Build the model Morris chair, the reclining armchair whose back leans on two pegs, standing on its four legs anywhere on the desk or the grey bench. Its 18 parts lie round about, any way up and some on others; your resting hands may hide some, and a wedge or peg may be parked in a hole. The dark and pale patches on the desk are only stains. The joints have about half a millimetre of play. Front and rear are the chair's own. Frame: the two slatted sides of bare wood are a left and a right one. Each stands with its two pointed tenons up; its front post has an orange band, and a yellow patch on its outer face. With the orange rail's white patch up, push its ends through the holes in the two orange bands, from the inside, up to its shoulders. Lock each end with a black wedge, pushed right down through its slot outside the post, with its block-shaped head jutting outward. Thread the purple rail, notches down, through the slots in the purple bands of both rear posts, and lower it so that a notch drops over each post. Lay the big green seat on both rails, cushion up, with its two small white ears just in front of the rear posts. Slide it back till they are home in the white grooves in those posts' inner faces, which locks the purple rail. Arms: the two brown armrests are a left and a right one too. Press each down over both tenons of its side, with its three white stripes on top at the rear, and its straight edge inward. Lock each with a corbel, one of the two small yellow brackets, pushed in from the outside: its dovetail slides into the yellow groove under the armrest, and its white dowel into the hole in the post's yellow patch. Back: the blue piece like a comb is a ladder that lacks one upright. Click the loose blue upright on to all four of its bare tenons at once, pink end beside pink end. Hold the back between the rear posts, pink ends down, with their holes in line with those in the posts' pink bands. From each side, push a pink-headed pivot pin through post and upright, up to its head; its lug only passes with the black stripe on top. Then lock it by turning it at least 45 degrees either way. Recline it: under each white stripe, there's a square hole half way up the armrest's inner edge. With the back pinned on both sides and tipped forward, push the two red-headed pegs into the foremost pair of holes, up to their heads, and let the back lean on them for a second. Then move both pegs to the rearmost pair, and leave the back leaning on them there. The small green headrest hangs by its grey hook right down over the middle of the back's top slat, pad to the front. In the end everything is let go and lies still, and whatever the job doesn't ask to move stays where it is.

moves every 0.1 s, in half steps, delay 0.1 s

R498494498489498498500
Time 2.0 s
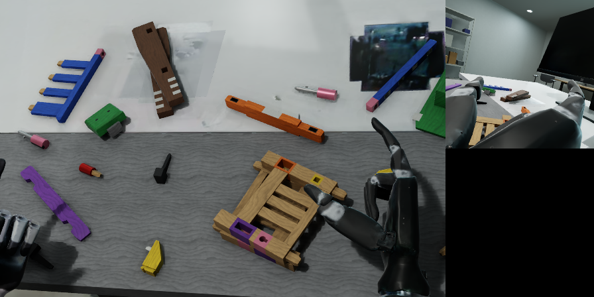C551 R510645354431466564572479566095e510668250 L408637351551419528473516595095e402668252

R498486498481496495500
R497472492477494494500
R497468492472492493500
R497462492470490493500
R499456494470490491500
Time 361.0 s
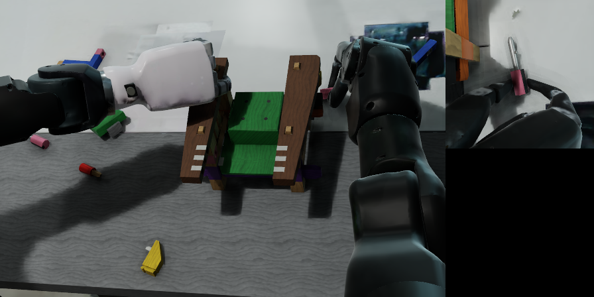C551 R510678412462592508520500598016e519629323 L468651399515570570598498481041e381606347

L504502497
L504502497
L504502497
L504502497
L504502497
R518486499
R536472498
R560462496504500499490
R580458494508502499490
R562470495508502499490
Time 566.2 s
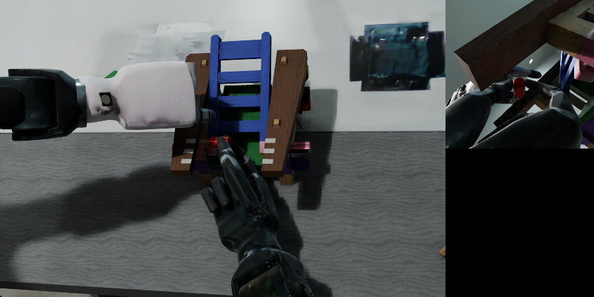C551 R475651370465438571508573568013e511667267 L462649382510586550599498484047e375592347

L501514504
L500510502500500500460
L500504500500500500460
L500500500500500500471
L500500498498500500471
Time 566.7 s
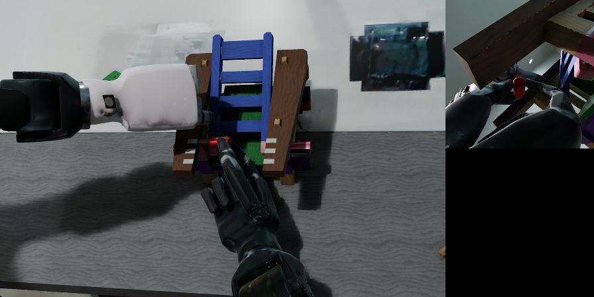C551 R475651370465439571508573568013e511667267 L462651383510586550599498484034e376593347

L500500498498500500471
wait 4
R500502500
R500504500
R500504500
R500506500
hold
hold
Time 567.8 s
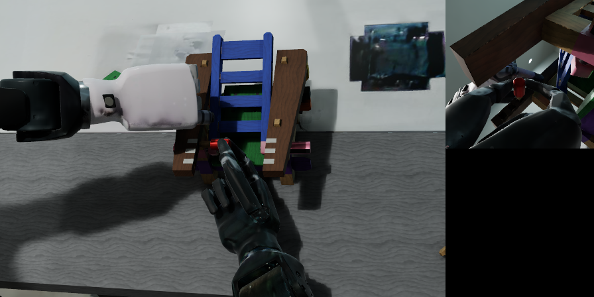C551 R475652370465439571508574567013e511667267 L462651383510586550599498484034e376593347

hold
hold
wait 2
R496498501
R492496501
R492498501
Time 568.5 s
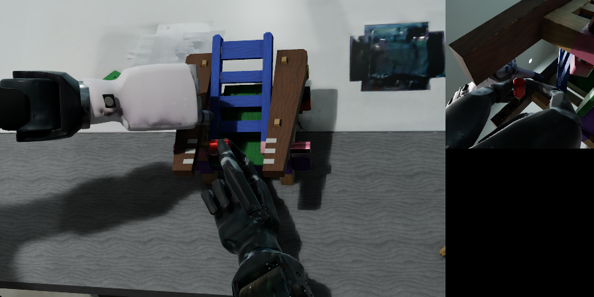C551 R474652370465439571508574567013e511667267 L462651383510586550599498484034e376593347

R494498503
R494498503
R494498503
R496498503
hold
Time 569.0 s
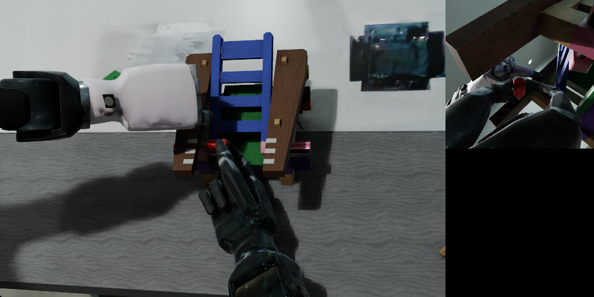C551 R474652370466439571507574567013e510667267 L462651383510586549599498484034e376593347

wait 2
R496498501
R496500499
R494500499
R494502499
R492502499
R489502498
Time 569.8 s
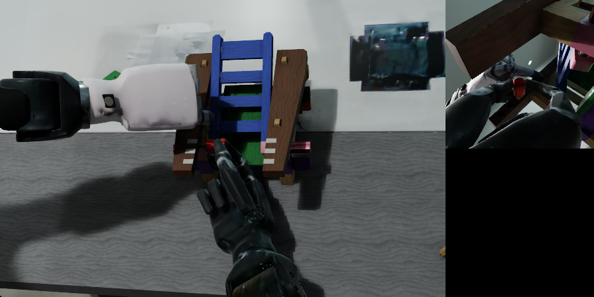C551 R473652371466439571508574567013e509667267 L462651383509586550599498484034e376593347

R486500500
R484498501
R482498499
R484498501
R488500500
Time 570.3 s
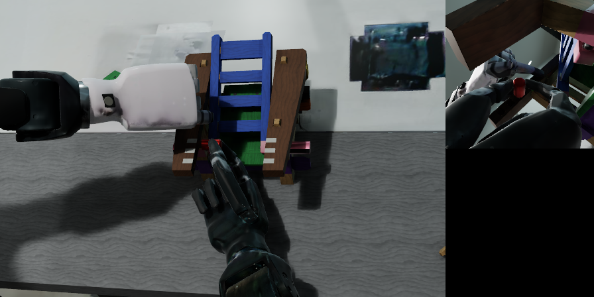C551 R471652371467439572508574567013e507667267 L462651383509586550599498484034e376593347

R488500500
R488500500
R488500500
R490500500
R490500500
